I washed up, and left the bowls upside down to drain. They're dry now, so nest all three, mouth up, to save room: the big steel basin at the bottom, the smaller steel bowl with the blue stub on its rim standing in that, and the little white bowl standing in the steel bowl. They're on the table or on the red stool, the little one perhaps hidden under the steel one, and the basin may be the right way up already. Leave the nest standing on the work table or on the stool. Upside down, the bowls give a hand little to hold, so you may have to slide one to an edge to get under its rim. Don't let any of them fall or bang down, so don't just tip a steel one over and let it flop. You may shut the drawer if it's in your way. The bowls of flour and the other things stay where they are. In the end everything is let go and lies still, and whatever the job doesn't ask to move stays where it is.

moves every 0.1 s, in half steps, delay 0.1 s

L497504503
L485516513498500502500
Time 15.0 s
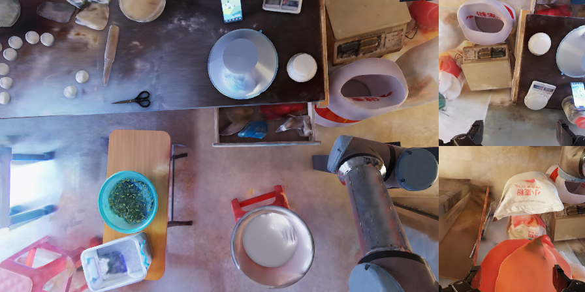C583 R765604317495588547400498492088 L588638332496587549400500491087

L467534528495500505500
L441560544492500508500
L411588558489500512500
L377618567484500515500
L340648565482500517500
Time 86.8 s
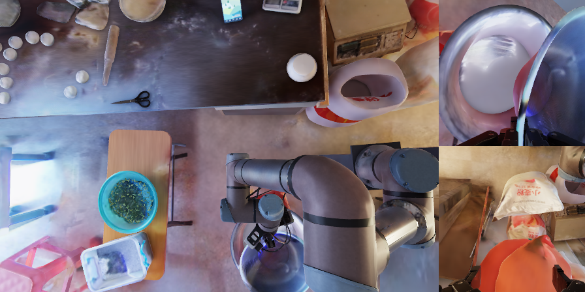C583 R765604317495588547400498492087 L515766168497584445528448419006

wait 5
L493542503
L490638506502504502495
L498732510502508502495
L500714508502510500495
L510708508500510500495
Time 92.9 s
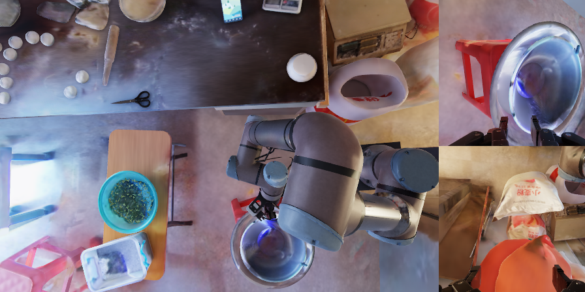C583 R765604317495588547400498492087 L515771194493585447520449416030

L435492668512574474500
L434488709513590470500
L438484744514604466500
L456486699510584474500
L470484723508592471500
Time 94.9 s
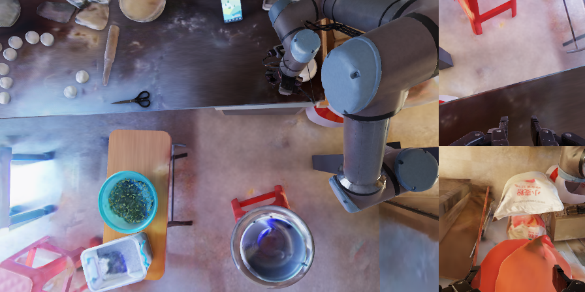C583 R765604317495588547400498492087 L529757317487599491404489524030

L666456641504594482500
L679454637504596480500
L681454626504594482500
L670456605503586484500
L644464581503570486500
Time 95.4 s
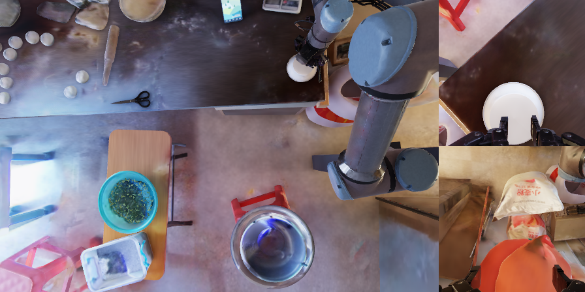C583 R765604317495588547400498492087 L556750341495600498430498571030

L608472556502552490500
L570482536501534494500
L541488519501520496500
L522494511500510498500
L511496505
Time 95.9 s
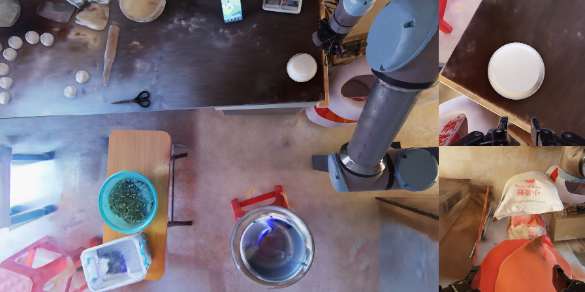C583 R765604317495588547400498492087 L571747350500600500450500587030

L505498503
hold
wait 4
L502552502
L504648501
L505698497
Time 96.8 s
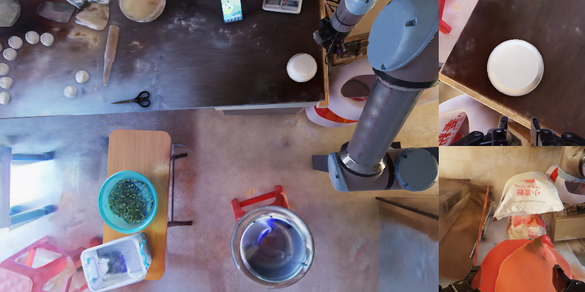C583 R765604317495588547400498492087 L572748351500600500452500588030

L505676495
L504626493
L502574492
L501538494
L499520496
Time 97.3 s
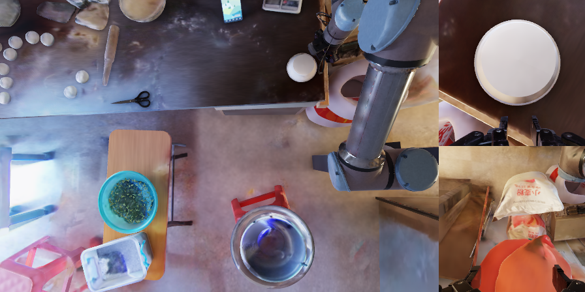C583 R765604317495588547400498492087 L572769351500600501452500588030

L499512496
L499506496
hold
hold
hold
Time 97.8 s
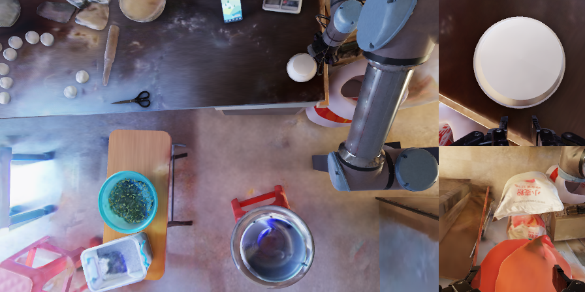C583 R765604317495588547400498492087 L573771350500600500452500587030

hold
hold
L489496495500502500515
L479494491500502500515
L470494485500502500515
L463492482500502500515
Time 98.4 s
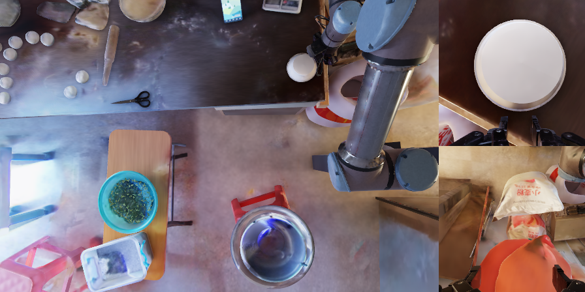C583 R765604317495588547400498492087 L571771349500600500452500588035

L459492481500502500506
L463492482
L461494481
L461494481
L460496479
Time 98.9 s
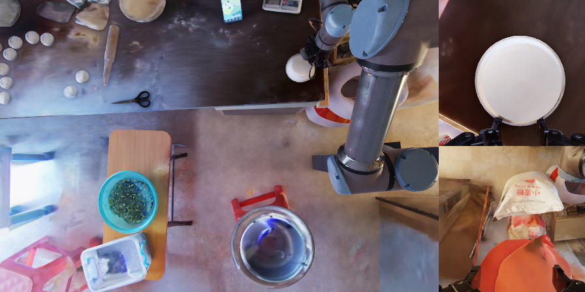C583 R765604317495588547400498492087 L566770346500600500452500588045

L458496478
L458496478
L458496478
L458496478
L457496480
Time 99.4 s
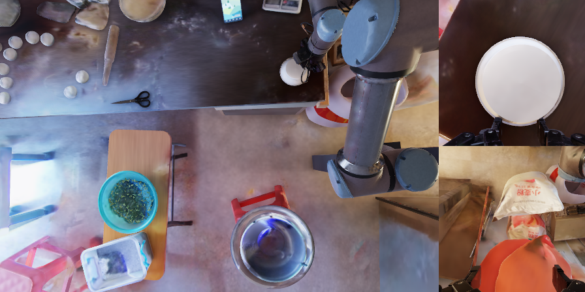C583 R765604317495588547400498492087 L559770343500600499452501588045

L457496480
L457498480
L457498480
L457496480
L457496480
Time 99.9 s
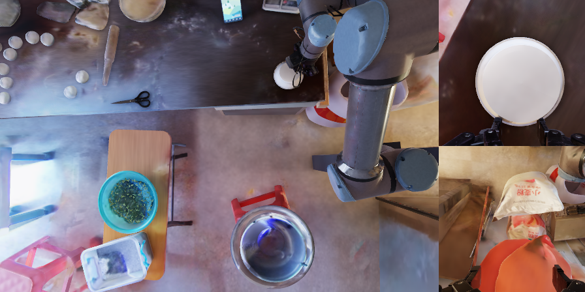C583 R765604317495588547400498492087 L553770339500600500452500588045

L455496480
L456496478
L455498480
L458498478
L457498480
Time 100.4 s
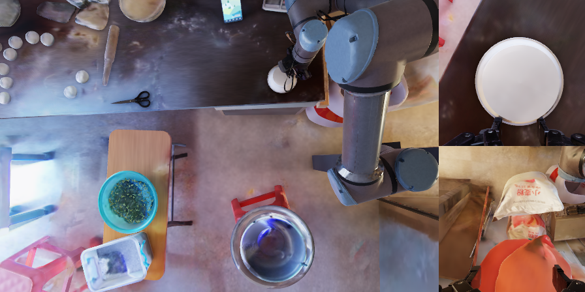C583 R765604317495588547400498492087 L546770336500600500452500588045

L458498478
L456498478
L456498478
L456500478
L456500478
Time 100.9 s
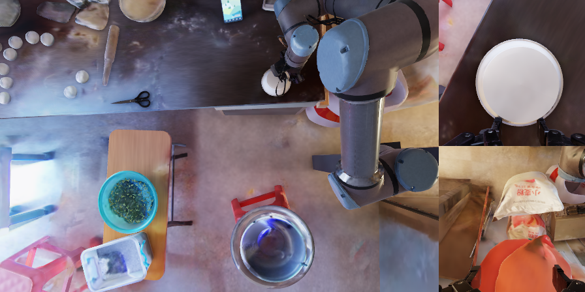C583 R765604317495588547400498492087 L540769332500600500452500588045

L458500478
L458500478
L458500478
L456500478
L456500478
